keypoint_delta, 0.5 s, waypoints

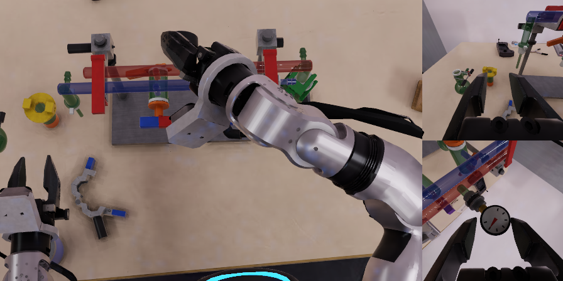R -32 626 303, -53 49 69, -69 -72 -2, 52. L -244 770 192, -8 16 98, 100 -1 8, 33. Camera 927, 0 96 28, 100 0 0

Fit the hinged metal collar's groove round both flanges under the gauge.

R572499464483497498504470516 L565554475474529496484524489
